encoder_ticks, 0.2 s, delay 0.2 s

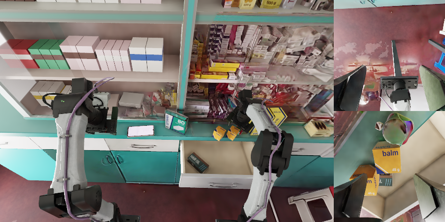R joints -4 123 109 -56 13 39, 469 -324 309, 31 -24 -92, -71 -70 -5, 78. L joints 12 87 110 -88 6 11, 276 314 510, 44 -2 -90, -2 -100 1, 87. Camera -100 46 1067, 67 3 -75, 4 -100 0
1998,3446,3285,1409,2191,2492,78,2180,3033,3296,1050,2116,2171,87

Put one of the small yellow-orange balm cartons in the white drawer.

2003,3465,3260,1445,2193,2503,77,2180,3033,3296,1050,2116,2171,87
